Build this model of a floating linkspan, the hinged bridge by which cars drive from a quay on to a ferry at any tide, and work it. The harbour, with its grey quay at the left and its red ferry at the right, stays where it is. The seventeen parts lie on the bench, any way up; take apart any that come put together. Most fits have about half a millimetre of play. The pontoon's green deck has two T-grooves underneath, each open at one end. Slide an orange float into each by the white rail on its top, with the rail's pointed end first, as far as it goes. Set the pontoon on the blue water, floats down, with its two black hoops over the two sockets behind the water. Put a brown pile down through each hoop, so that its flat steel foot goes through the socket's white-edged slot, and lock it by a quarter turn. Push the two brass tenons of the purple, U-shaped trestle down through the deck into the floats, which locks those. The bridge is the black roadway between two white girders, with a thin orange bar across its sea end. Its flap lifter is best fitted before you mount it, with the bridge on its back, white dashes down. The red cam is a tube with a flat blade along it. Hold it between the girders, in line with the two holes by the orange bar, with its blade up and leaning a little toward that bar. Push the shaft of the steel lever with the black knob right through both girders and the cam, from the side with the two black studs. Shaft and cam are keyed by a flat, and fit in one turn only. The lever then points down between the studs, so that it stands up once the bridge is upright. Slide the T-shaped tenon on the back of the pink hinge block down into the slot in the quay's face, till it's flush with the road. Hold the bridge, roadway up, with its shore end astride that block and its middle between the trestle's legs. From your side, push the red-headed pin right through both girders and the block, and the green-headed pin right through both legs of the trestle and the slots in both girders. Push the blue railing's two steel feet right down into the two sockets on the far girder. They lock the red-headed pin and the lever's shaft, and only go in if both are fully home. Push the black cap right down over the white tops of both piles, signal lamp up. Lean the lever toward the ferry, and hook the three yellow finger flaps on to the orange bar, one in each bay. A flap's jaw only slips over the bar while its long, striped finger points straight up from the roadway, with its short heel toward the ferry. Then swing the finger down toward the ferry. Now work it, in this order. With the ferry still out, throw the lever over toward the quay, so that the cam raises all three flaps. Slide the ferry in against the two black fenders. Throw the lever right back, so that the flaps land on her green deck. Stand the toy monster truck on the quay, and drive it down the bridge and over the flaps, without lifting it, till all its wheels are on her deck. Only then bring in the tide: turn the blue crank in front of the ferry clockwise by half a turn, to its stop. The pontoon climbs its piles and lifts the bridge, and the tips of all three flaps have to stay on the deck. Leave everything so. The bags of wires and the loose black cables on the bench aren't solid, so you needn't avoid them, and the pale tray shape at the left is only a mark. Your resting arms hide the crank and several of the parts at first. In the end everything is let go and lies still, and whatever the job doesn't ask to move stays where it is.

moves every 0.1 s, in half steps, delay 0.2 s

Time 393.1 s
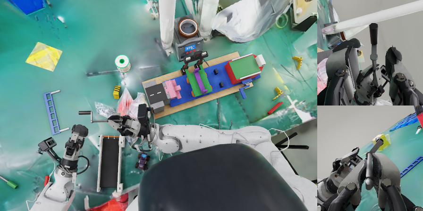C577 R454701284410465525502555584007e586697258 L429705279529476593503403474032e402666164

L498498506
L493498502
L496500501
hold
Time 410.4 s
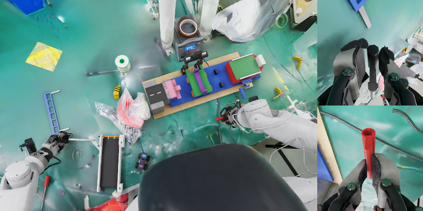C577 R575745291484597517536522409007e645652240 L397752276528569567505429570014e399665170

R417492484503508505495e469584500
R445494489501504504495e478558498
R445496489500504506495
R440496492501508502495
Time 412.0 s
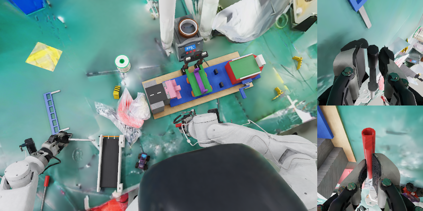C577 R528742283481596521519525405006e615690249 L397752276528569567505429570014e399665170

R422492489496506505495
R452496493e466478555
R453496497500504500495e462480550
R441496496498506501495
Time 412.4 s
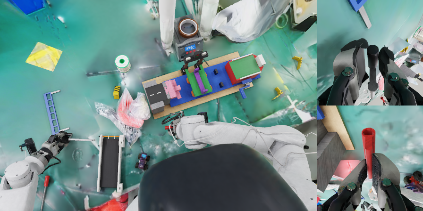C577 R516741280480596519514522404006e605690259 L397752276528569567505429570014e399665170

R425494488495504503495
R452496493e458480538
R452494495499502502495
R439496496498504501495
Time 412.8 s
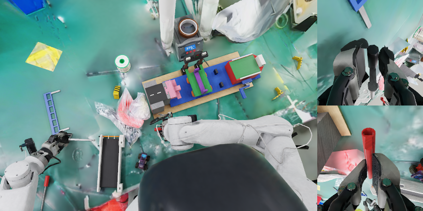C577 R504740278480596517511519402006e595688267 L397752276528569567505429570014e399665170

R425494486495504503495e429490526
R452496493e457478530
R453496497498502501495
R439496494495504503495
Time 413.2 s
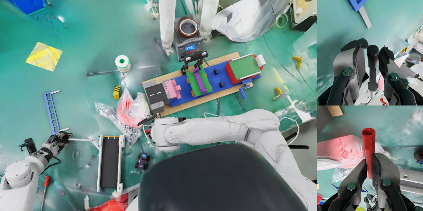C577 R493739276478596515508517402006e584686271 L397752276528569567505429570014e399665170

R425494488493504504495
R450494493e454472523
R450494495495504503495e456464525
R440494498493506502495
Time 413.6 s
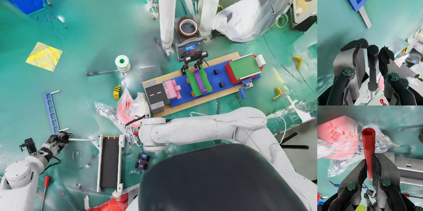C577 R481738273477597510505512401006e574684273 L397752276528569567505429570014e399665170

R426494490491506504495
R452496493493504502495
R450496493491504504495e458472511
R438496491487506503495e448466509
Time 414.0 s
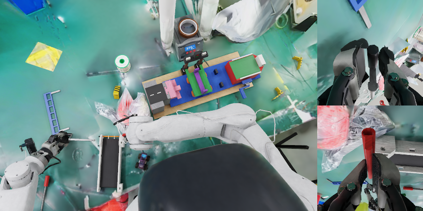C577 R471738272476597506502507400006e564680275 L397752276528569567505429570014e399665170

R430492497491504504495
R451494497493504502495
R462496496493504502495
R462496494493502502495e466476501
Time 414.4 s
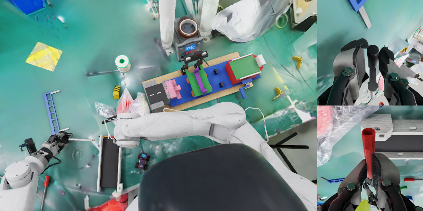C577 R459737270474596499498499400006e555676275 L397752276528569567505429570014e399665170

R462496494e468472504
R472498503500502500495
R477498500498502501495
R482498499
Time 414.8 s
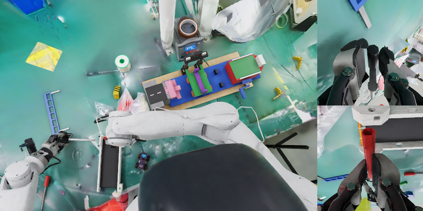C577 R453736268473596496497495400006e549673274 L397752276528569567505429570014e399665170

R482498499498500501495
R482498497496502501495e483482502
R484498498e483480502
R484498504
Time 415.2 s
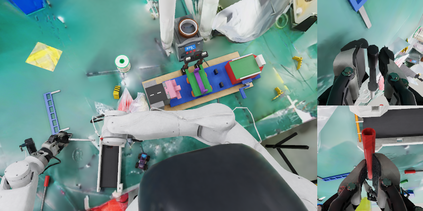C577 R450736268472596494497493400006e546672273 L397752276528569567505429570014e399665170

R489500501
R496500501
hold
hold
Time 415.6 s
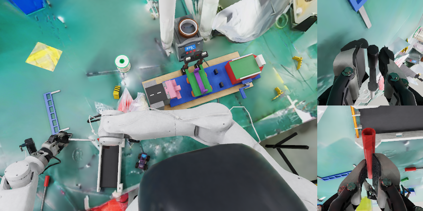C577 R447736267472596493496492400006e544670273 L397752276528569567505429570014e399665170

hold
R500510500 L501510498
R500518500 L501518496
R501522498 L501522496
R501514498 L501512498
R499510496 L500508500
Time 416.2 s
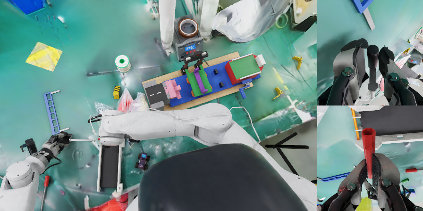C577 R447738268472596494496492400006e544671272 L396754275528569567505429571014e400666171

R499510498 L502510501
R499514498 L502514499
R501514498 L503514497
R501514496498498499495 L501514498
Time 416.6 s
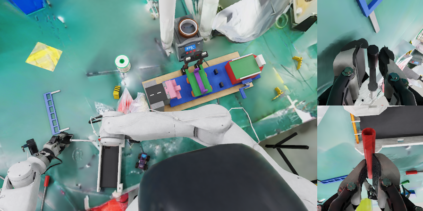C577 R447740267472596494496492400006e544672272 L397756275528569567505429571014e400667171

R501508498 L501510498
R500504500
hold
hold
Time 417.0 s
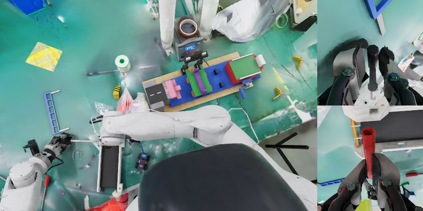C577 R448742267472596493497492400006e543672271 L396758275528569567505429571014e401669172

hold
R501504498502500484495
R503508497503500468495
R497508497502500478495
R497516503502502492495
R498516506
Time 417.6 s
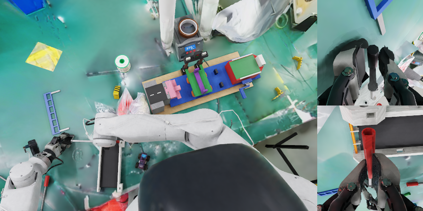C577 R447743266485599493496493400006e536669267 L397758275528569567505429570014e401669172

R494506500
R490500499501500502495
R491502502501500504495
R495506503500500515495
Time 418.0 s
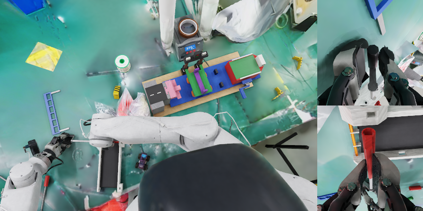C577 R446745267486599494495493400006e535669266 L397758275528569567505429570014e401669172

R499508502500500523495
R506512502500500516495
R504514499500500508495
R500510500
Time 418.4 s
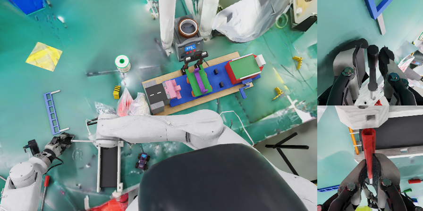C577 R446747267475597494496493400006e539672268 L397758275528569567505429570014e401669172

R502512501
R502512501
R501514502
R501508502
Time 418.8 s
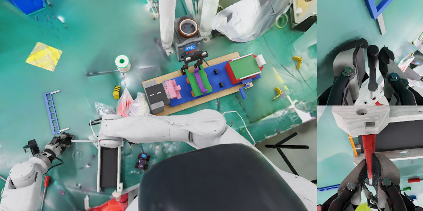C577 R445748267473596494496493400006e541673268 L397758275528569567505429570014e401669172

hold
hold
hold
R499500502502496501507
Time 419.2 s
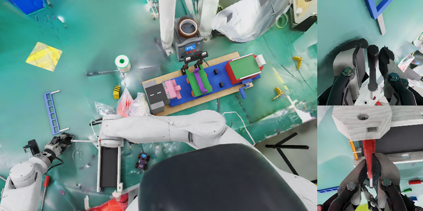C577 R446750267473596494496493400006e541674268 L397758275528569567505429570014e401669172

R499500502501492502500
hold
R501500504
hold
hold
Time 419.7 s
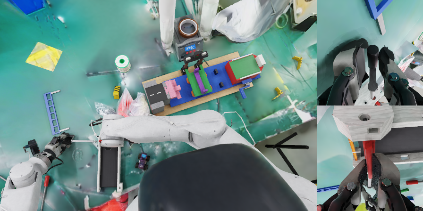C577 R446750267472596493499493400007e541674268 L397758275528569567505429570014e401669171

L507500498501494496490
L510502494500490494490
R499500502 L510502492499492496490
L503500497
hold
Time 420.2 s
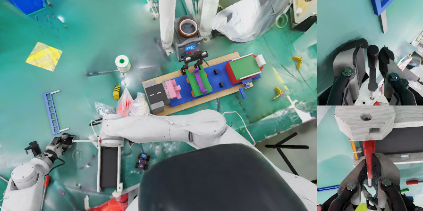C577 R446750267472596494500493400007e541674268 L398759274527568568500429571014e401669170

L502498501
L504500501
L508500502
L508500500
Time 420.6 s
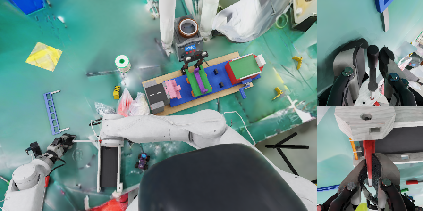C577 R445750267472596494500493400007e541674268 L399759274527568568499429570014e402669170

L511498499
L511498499
L504498501
hold
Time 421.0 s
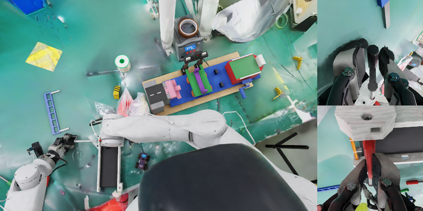C577 R446750267472596494500493400007e541674268 L401759274527568568499429571014e402669169

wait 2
L502500501
L506500502
L510498501
L513498499
L508498500
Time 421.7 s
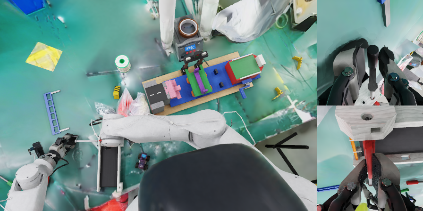C577 R446750267472596494500493400007e541674268 L401759274526568568499429571014e402669169

L504498501
hold
hold
R498498499 L510500501
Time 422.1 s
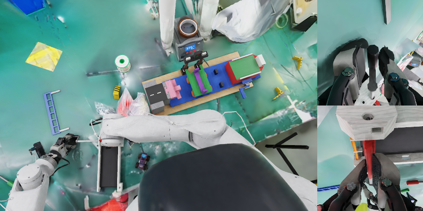C577 R446750267472596494500493400007e541674268 L402759274526568568499429571014e402669168

L518500501
L523500500
L523500500
L523500500
L523500500
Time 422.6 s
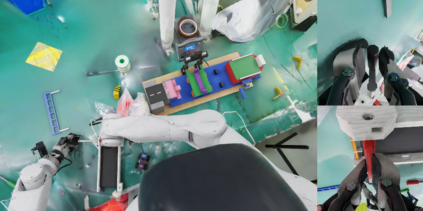C577 R446750267472596494500493400007e541674268 L405758274526568568499429571014e402669168

L523500500
L523498500
L525498501
L523500500
